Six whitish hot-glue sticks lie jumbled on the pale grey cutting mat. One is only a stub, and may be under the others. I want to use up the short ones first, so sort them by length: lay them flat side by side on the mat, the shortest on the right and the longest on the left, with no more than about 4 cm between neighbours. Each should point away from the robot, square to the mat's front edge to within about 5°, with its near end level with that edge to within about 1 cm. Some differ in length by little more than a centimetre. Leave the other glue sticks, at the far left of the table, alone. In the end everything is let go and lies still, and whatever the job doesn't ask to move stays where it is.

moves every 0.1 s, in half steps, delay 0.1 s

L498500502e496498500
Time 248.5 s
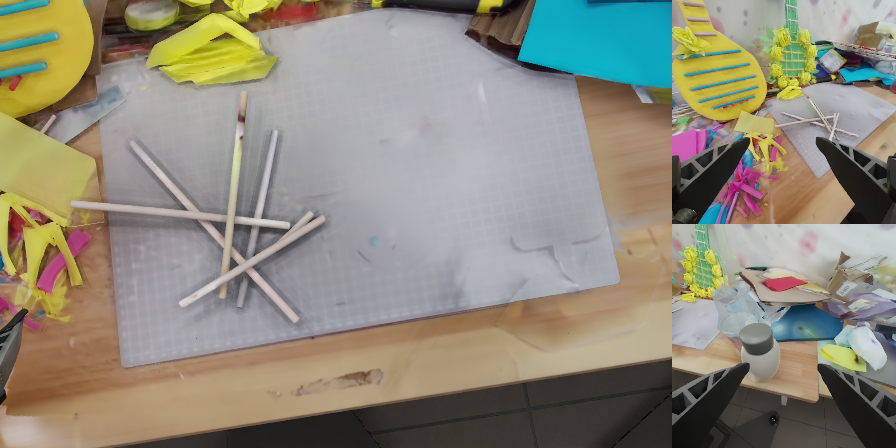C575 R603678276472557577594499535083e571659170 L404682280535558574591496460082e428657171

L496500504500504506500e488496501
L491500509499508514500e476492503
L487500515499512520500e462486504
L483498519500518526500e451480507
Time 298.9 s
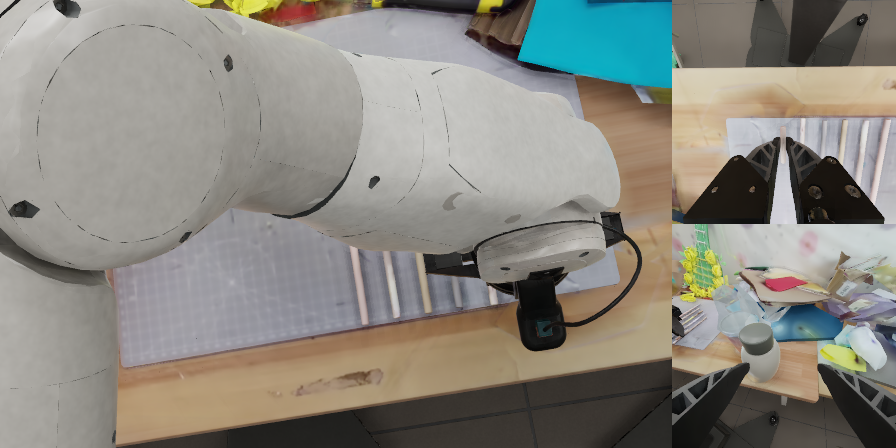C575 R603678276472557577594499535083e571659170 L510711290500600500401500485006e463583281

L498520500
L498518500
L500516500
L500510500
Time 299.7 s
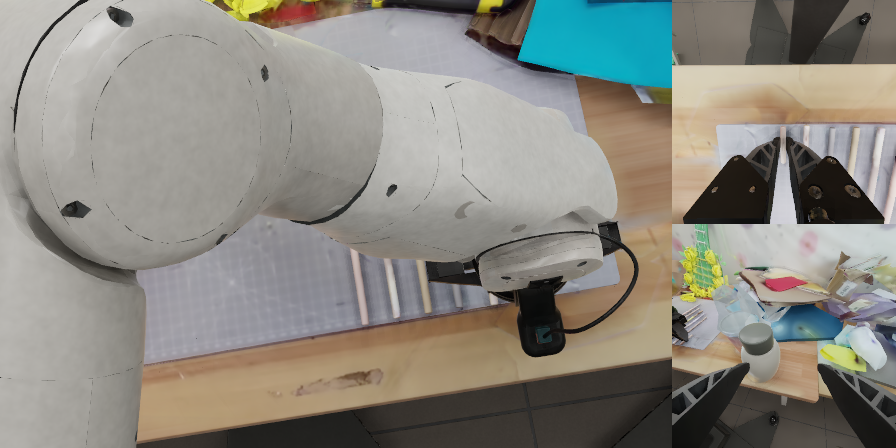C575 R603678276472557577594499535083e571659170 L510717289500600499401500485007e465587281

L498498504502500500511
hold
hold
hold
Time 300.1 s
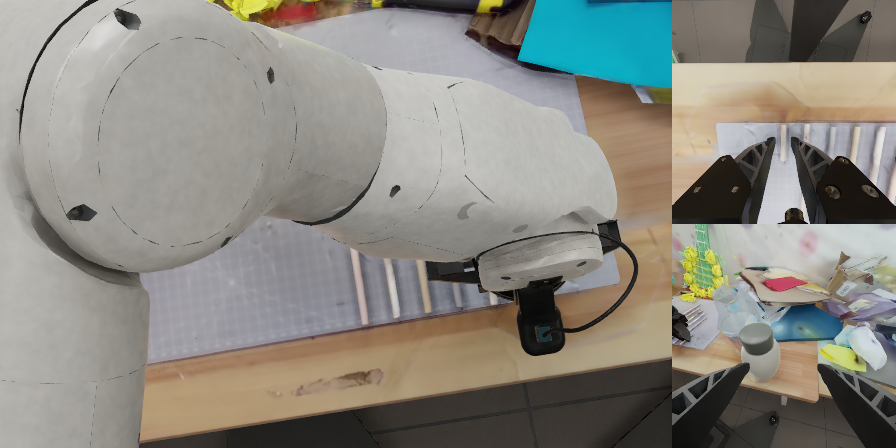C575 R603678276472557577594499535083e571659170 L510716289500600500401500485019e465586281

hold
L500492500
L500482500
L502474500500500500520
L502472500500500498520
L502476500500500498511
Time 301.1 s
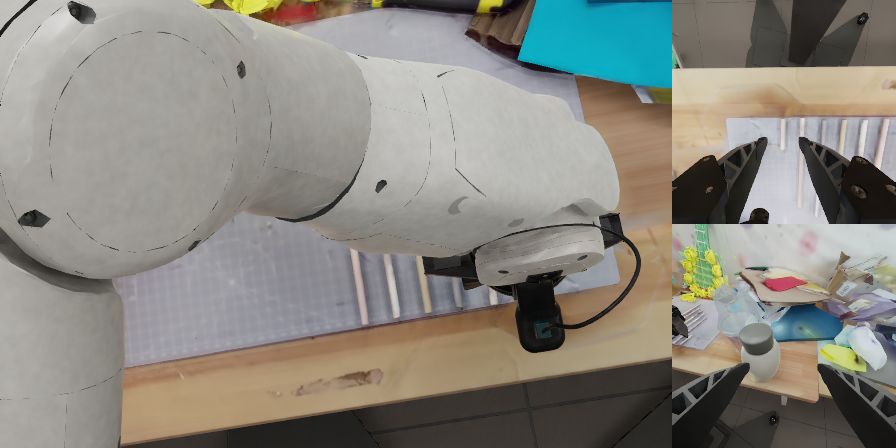C575 R603678276472557577594499535083e571659170 L510711290500600501401500485039e463580280

hold
L477492511502500502500e488490499
L415474539506500506500e458462491
L342450559509500511500e421430479
L299430546507500512500e392410459
L296422502502498508500e380406437
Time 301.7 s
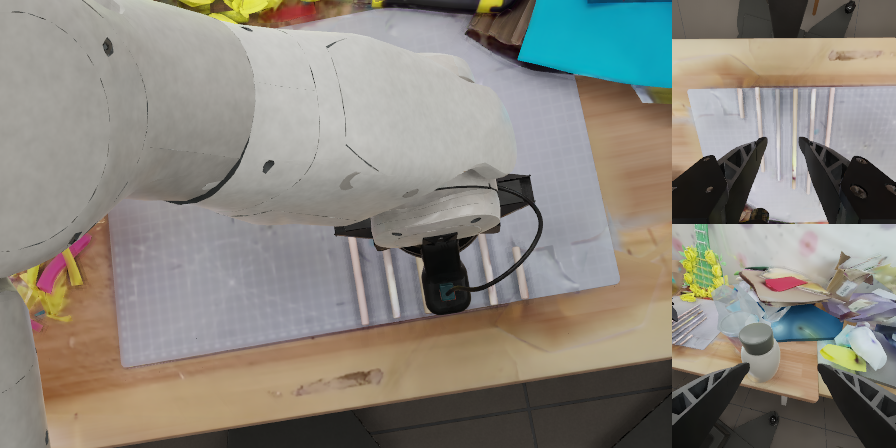C575 R603678276472557577594499535083e571659170 L487703298495600505401496486039e452571276

L326426457496496500500e377416418
L376442424491498491500e387438413
L429460420491500487500e410460424
L467478442495500490500e447480451
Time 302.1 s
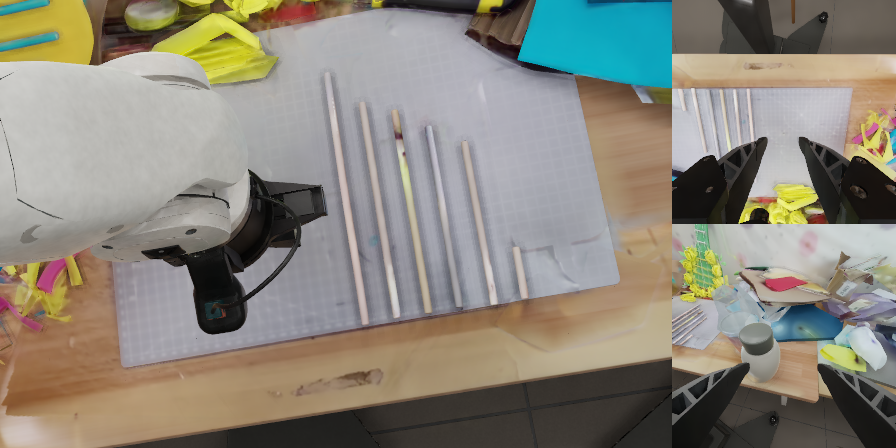C575 R603678276472557577594499535083e571659170 L455689290497600502401497485039e428556261

L492492473e479494481
L498500494
hold
hold
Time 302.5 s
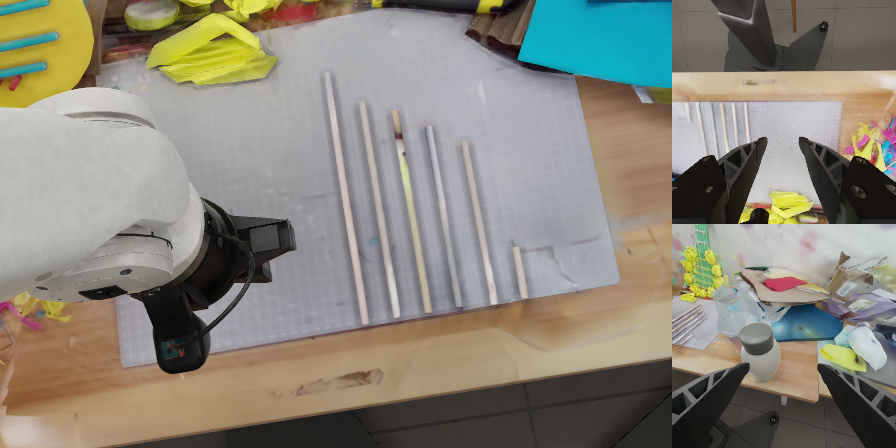C575 R603678276472557577594499535083e571659170 L452687284501600501401501485039e422554256

hold
hold
hold
hold
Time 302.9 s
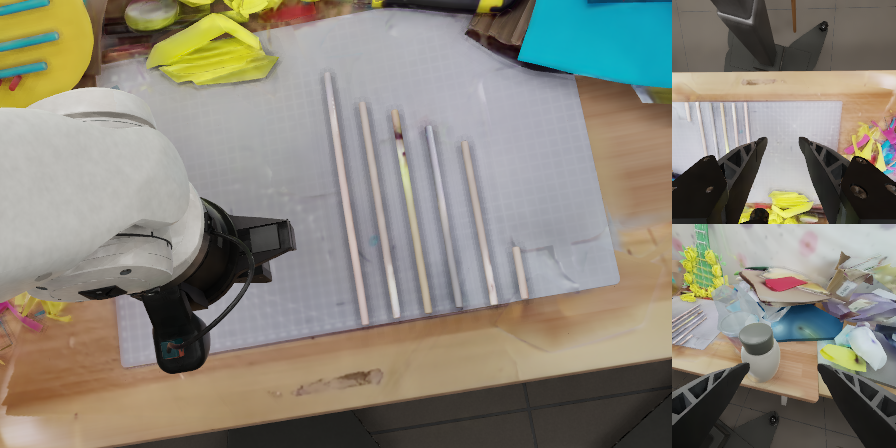C575 R603678276472557577594499535083e571659170 L452687284501600501401501485039e422554256

hold
hold
hold
hold
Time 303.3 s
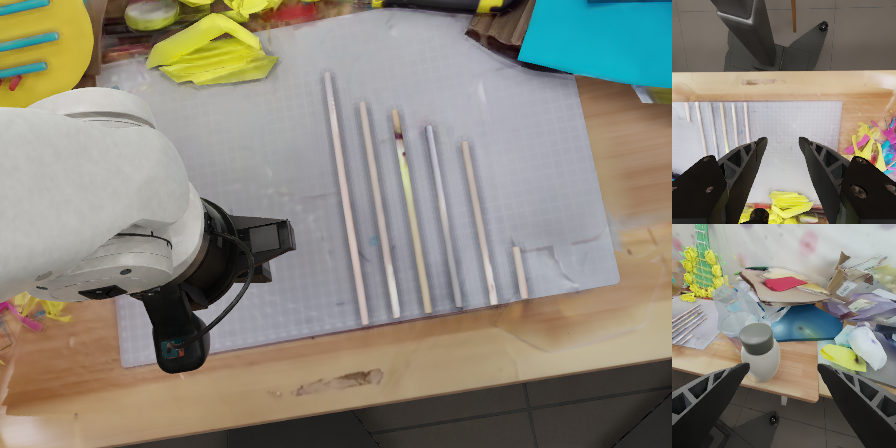C575 R603678276472557577594499535083e571659170 L452687284501600501401501485039e422554256

hold
hold
hold
hold
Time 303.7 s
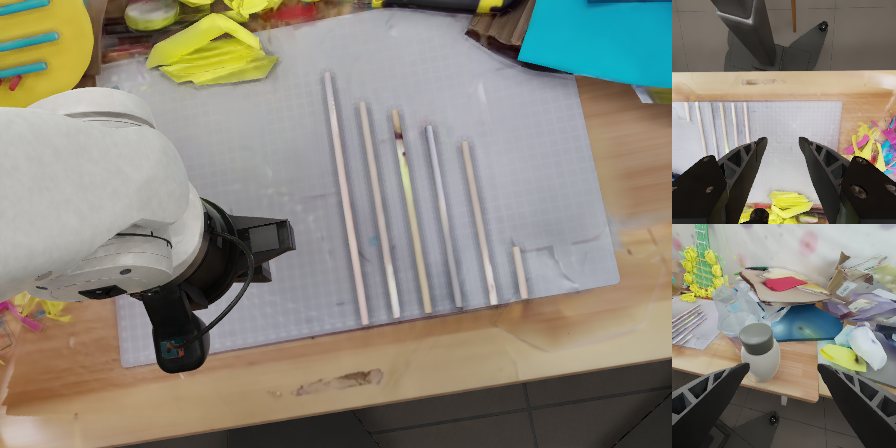C575 R603678276472557577594499535083e571659170 L452687284500600501401501485039e422554256

done
